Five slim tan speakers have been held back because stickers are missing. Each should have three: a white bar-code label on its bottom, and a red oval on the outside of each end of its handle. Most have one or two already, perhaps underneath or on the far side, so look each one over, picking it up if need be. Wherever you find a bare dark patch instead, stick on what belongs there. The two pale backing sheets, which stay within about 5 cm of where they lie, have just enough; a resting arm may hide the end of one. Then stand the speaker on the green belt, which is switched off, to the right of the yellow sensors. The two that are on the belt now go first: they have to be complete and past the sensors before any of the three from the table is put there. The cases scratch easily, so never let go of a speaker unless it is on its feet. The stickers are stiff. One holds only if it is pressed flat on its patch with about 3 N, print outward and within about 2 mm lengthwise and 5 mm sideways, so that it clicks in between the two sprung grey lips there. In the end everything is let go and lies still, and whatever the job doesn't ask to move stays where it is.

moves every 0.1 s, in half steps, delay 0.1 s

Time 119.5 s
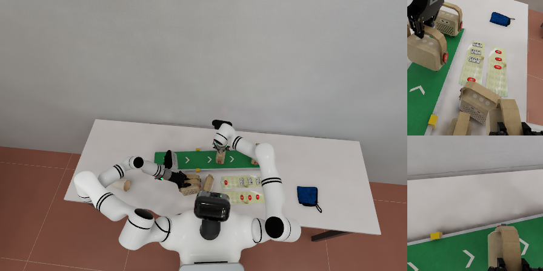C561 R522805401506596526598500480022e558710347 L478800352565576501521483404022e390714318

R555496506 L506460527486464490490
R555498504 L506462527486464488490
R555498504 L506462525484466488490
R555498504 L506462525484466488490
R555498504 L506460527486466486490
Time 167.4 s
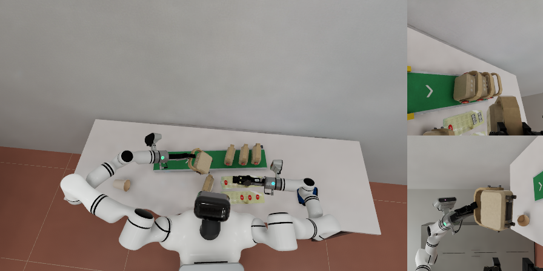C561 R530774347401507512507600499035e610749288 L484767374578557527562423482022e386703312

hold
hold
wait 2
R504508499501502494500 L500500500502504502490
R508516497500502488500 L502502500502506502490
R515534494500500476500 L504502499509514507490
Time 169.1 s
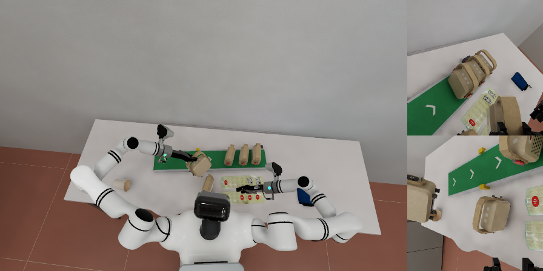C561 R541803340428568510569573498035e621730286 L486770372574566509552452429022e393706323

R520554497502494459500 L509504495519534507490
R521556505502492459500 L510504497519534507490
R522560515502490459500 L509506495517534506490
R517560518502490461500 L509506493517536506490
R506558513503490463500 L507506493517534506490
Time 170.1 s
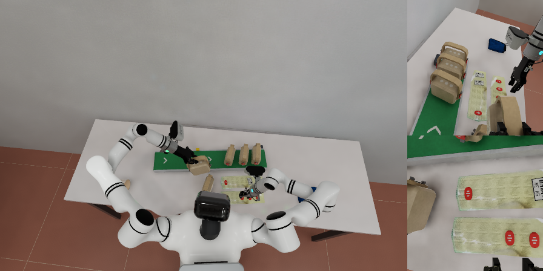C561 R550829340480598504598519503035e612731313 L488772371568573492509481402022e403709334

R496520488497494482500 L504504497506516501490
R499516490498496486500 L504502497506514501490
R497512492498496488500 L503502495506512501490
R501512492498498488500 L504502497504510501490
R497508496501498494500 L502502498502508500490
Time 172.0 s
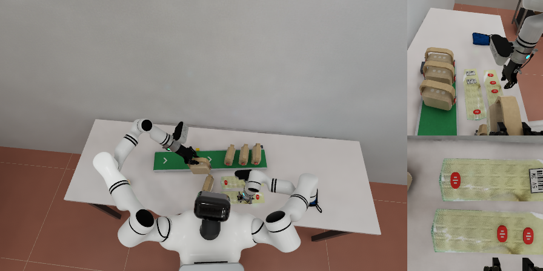C561 R551837338501600501600499506035e601739323 L490773370565575486490490401022e408709338

R496508511
R495508509
R495508509
R495508509
R495506509
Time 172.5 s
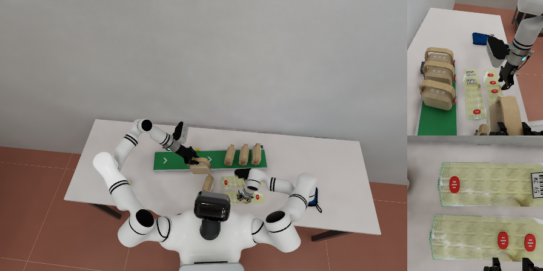C561 R551839340501600501600499506035e600740323 L490773370565575486490490401022e408709338

R497508508
R497510510
R497508508
R495508509
R495510509
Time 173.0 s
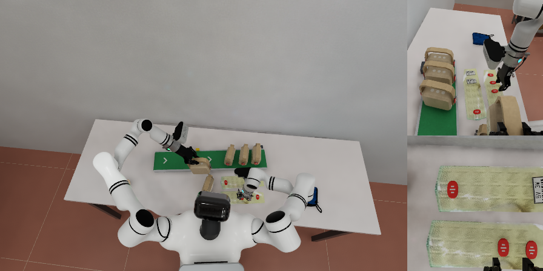C561 R551842342501600501600499506035e599740324 L490773370565575486490490401022e408709338

R495508507
R495510507
R495512507
R495510507
R495510505
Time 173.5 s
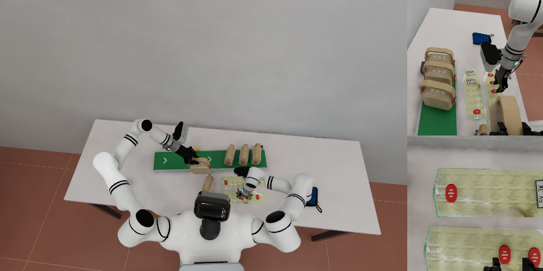C561 R551844344501600501600499506035e597741324 L490773370565575486490490401022e408709338

R497512505
R496510503
R496510503
R496510501
R498510500
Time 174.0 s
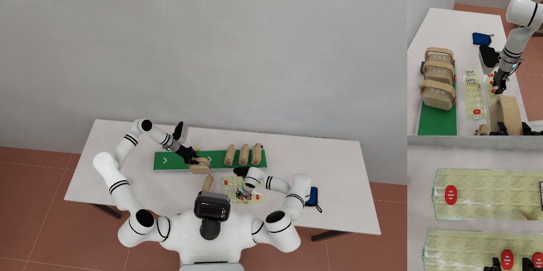C561 R551847345501600501600499506035e596743324 L490773370565575486490490401022e408709338

R498510500
R498508500
R498506500
R496506501
R498506500
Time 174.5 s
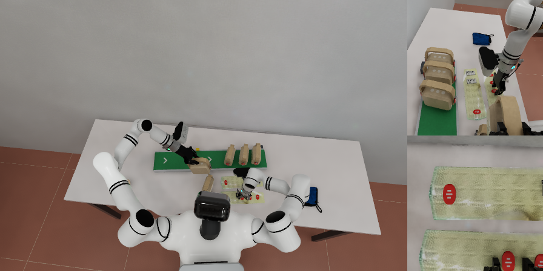C561 R551849345501600501600499506035e596744324 L490773370565575486490490401022e408709338

R496506501
R498506500
R498506500
R498508500
R500500500
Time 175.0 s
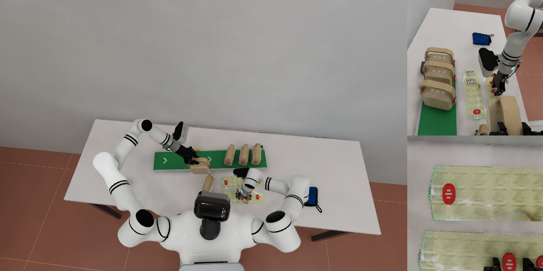C561 R551850345501600501600499507035e595744324 L490773370565575486490490401022e408709338

hold
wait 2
R500500500500500500486
R500500500500500500486
R502500500500500500491
hold
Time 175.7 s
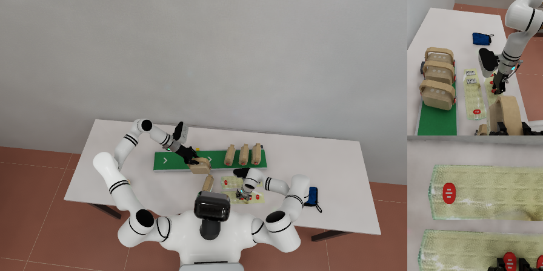C561 R551850345501600501600499507022e595744324 L490773370565575486490490401022e408709338

hold
hold
hold
R498502500
R498504500
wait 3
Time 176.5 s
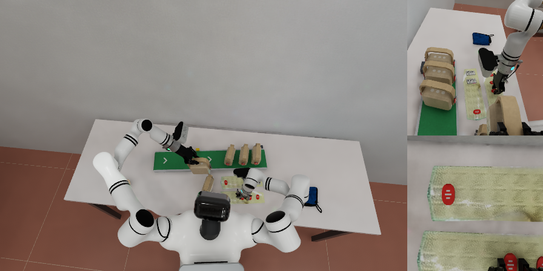C561 R551850345501600501600499507022e595744324 L490773370565575486490490401022e408709338

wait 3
R500502498500500500488
R500502498500500500488
R500502498500500500493
R500502500500500500494
R500502500500500500494
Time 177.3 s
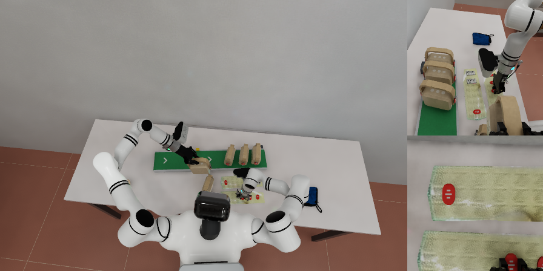C561 R551850345501600502600499507017e596744323 L490773370565575486490490401022e408709338

R500502500500500500494
R500486500
R500470500
R496450503503492508504 L500500500500504500490
R493440507509482517500
R495442509511478523500 L502500498502504500490
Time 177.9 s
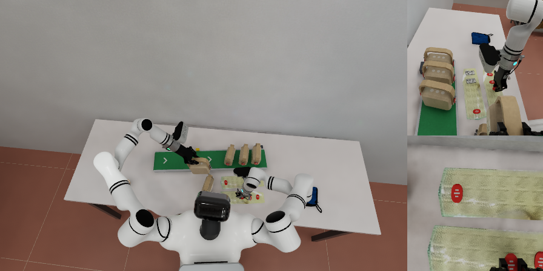C561 R549844345496600503599504512017e599741323 L490773370565575485489490401022e409709338

R499448510512478525500 L500502498504506499490
R500454514514480524500 L500502500504506499490
R499458518514482524500e547468451 L500502500502506500490
R499458518516480524500e543470449 L500500500504510499490
R500458516516482524500 L502500500504510499490
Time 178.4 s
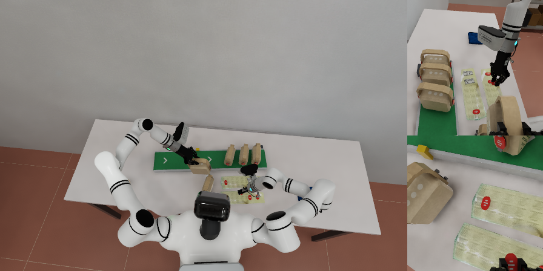C561 R546830349470595512590524538017e613730312 L490773370564575484483493402022e410710339

R502456512518482524500 L502500500504510499490
R500452512518484524500 L502500500504512499490
R499452506517484522500 L502500500504512501490
R495450505520486523500 L504500499504510499490
R488452502520486523500 L502500500504510499490
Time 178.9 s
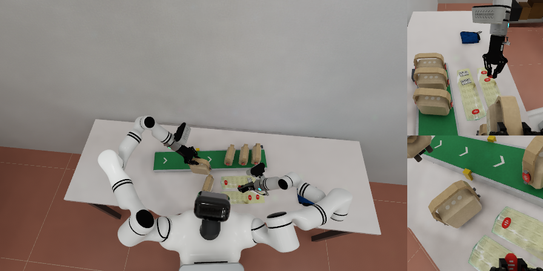C561 R544819351450584519575532558017e619725302 L490773370562576481476496403022e412710340

R483454496517486522500 L502500500504508499490
R475456496519486521500 L502500500504508499490
R469456496522486523500 L502500498504508499490
R468460501522486523500 L502500500502506500490
R468464505522488523500
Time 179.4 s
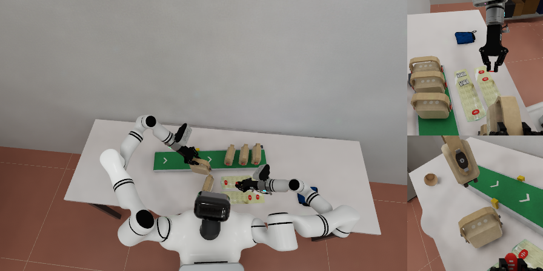C561 R538807352431568526558530576017e620730289 L490774369562576480470499405022e414710341

R465466509524488523500 L500500500502504500490
R463466511524488523500
R460466514526488525500
R458468514526488525500
R458470514526490523490
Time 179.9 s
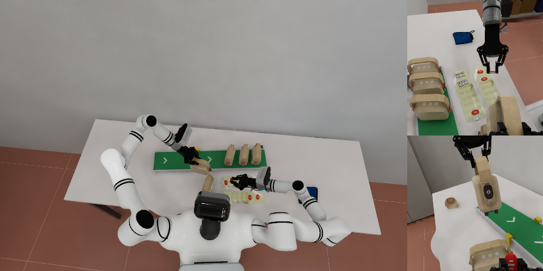C561 R530799355417547530543519589017e615742283 L490774369561576479468500405022e415710341

R464472515523494519504
R471478510516496514500
R477482507514496512500
R481482507514496510500
R483484507511498508500
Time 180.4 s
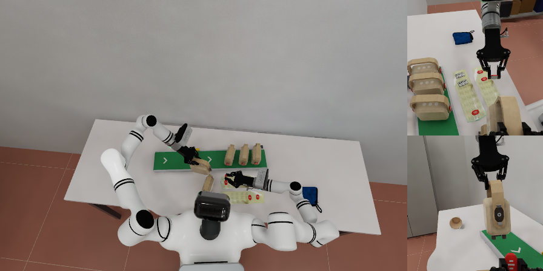C561 R523794358410530532536507593017e608752282 L490774369561576479468500405022e415710341

R485486506509498509500
R489488506509498507500
R489488506509498507500
R487486506509498507500
R489490506507498505500
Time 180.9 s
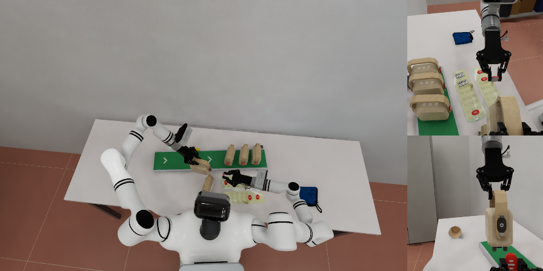C561 R520791359408522533534501594017e604755283 L490774369561576479468500405022e415710341

R494492503
R498494502
R500496502
R500496500
hold
R500496500
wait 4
R494496503
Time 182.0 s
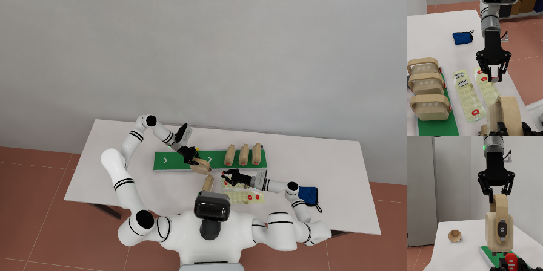C561 R519790359408520533533499594017e603756284 L490774369561576479468500405022e415710341

R490492503
R490492503
R490494503
R490496503
R490496503
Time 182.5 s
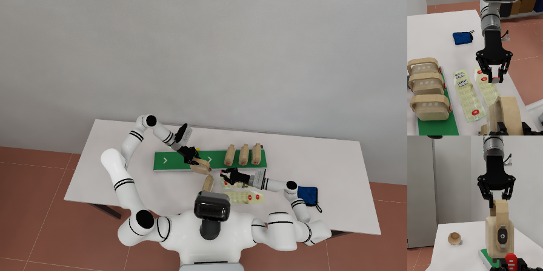C561 R517788360408519533534499594017e603756284 L490774369561576479468500405022e415710341

R490496501
R490494503
R490496503
R490496503498500500500
R488496504
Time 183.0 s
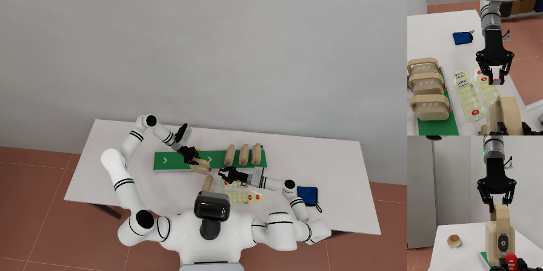C561 R515786361408519533534500594017e603756285 L490774369561576479468500405022e415710341

R488496504
R488496504
R488496504
R488496504
R486496502
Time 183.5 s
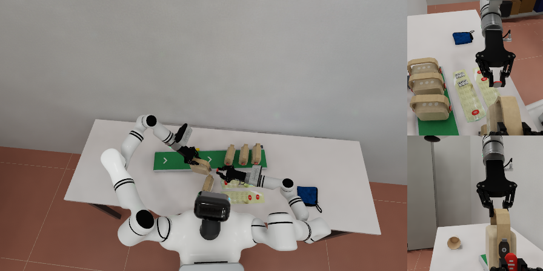C561 R512784362408519533534500594017e603756286 L490774369561576479468500405022e415710341

R484496502
R486498504
R488500504
R486500504
R486500504
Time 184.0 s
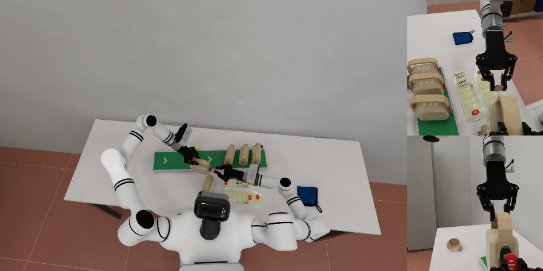C561 R509783363408520533534500594017e603757288 L490774369561576479468500405022e415710341

R486502504
R488504504
R488504504
R490504503
R492506503
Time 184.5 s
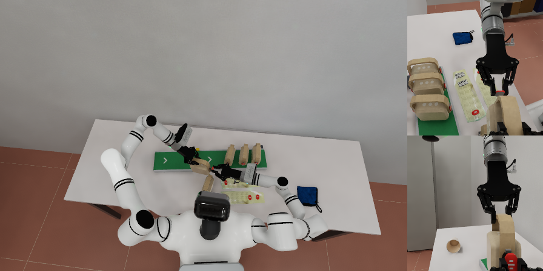C561 R506783364407519533533500594017e602757289 L490774369561576479468500405022e415710341

R494506503
R494506503
R496506503
R496506503
R494506503
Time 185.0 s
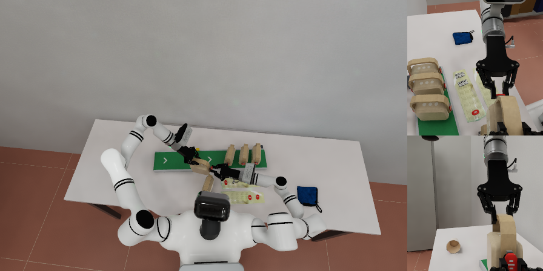C561 R505783364407519533533500594017e601758290 L490774369561576479468500405022e415710341

R494506501
R494504501
R494504501498502500490
R500500500500500500504
R500500500 L504498497
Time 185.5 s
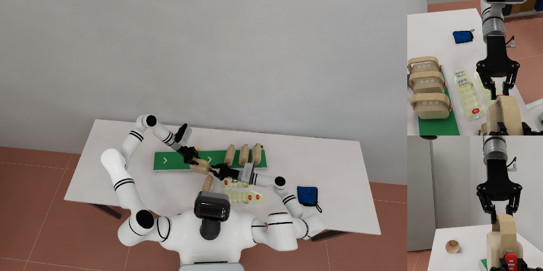C561 R504784365408519533534500594017e601758290 L490774370561577480468500405022e415710341

L504498497
R500502500
R502500500
R504500497
hold
hold
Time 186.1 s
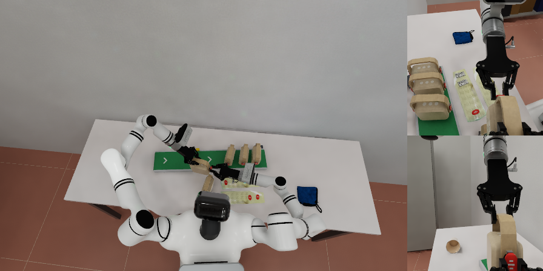C561 R505784364408519533534500594017e601758290 L490774369561576479468500405022e415710341

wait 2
R506500499
R510500499
R510502499
R508506499 L496502503
R504506499 L496502503
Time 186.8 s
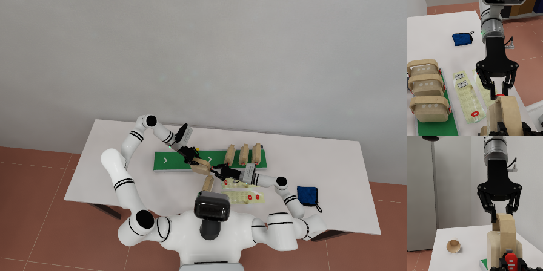C561 R506784364407519533533500594017e601758289 L491773369562576479468500405022e415710341

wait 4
R498500502
R496502503
R494502503
R494502501500500500490
R494502501
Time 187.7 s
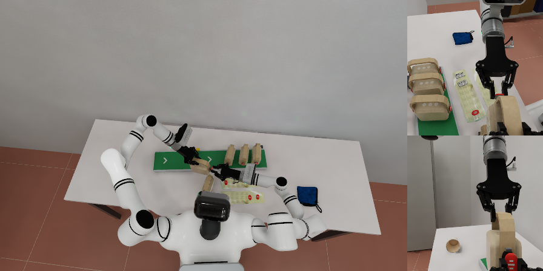C561 R506784364408519533534500594017e601758289 L491774369561576479468500405022e415710341

R494502501500500500504
R494502503
R494502503500500500490
R494502501
R494502501500500500504
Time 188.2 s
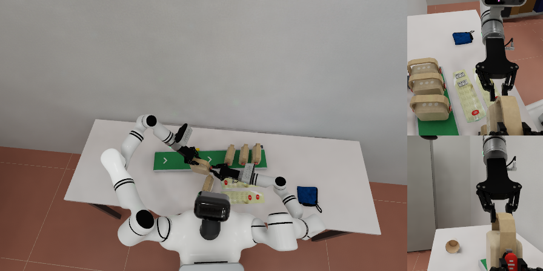C561 R505784365408519533534500594017e600759290 L490774369561576479468500405022e415710341

R494502501
R494502501500500498490
R492502501
R492500501500500500504
R500500500
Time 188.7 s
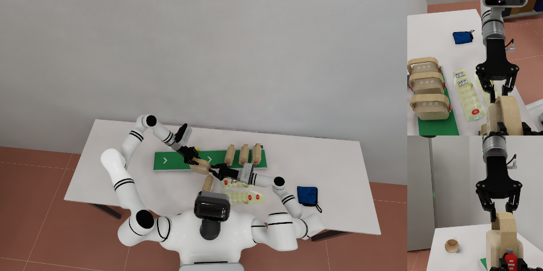C561 R504785365408520534534500594017e600759290 L490774370561577479468500405022e415710341

R500500500
R500500500500500500490
hold
R500500500500500500504
R500500500500500500514
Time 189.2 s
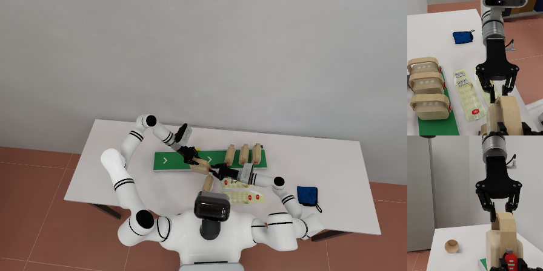C561 R504785365408519534534500594017e600759290 L490774370561577479468500405022e415710341

R500500500500500500511
R500500500500500500507
hold
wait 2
R513496494
R527494488
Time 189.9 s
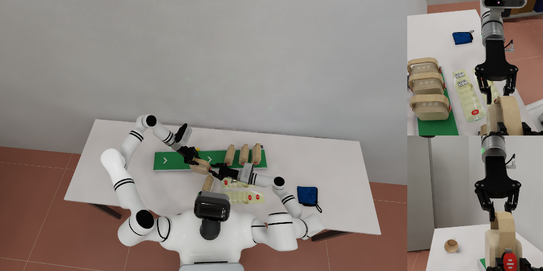C561 R504785365408519534534501594026e600759289 L491773369561576479468500405022e415710341

R541504488
R542514486
R539518488
R533514491
R527512494
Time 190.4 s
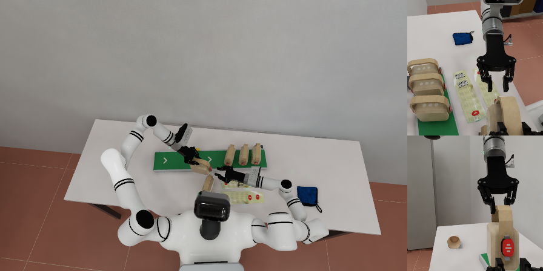C561 R512786362408519533534500594026e602758285 L491773369561576479468500405022e415710341

R520508497
R516506498
R516506498
R516510498
R516508498
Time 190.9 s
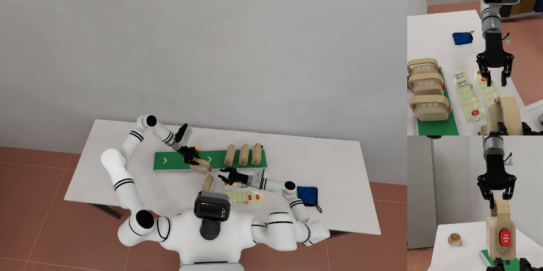C561 R516788360408519533534500594026e602757284 L491773369561576479468500405022e415710341

R516508498
R512504498
R506502501
R504500501
R502500502
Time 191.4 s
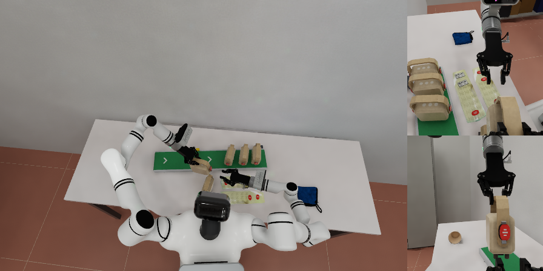C561 R518790359408519533534501594026e603757283 L491773369561576479468500405022e415710341

hold
R503500504
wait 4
R508504501495500497513
R514508500491502493513
R526516500484504486508 L498500498496494499490
R536522499477504481500 L495500497493486497490
R547526501472506478500 L493502495489476494490
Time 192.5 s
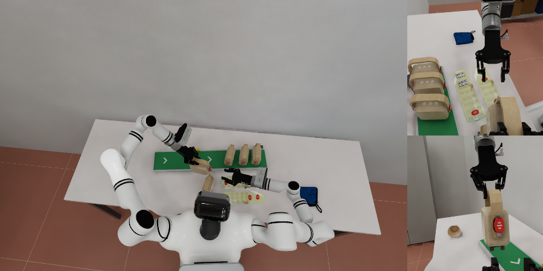C561 R522792360410528533537508593039e606753283 L490773369562576480471499404022e413710340

R549528501472506478500 L491502493486470490490
R551530501474508475500 L489502494484466488490
R551528501472510476500 L487502494482466488490
R549526501474510475500 L487502494480466489490
R551526503476510475500 L487502494480466487490
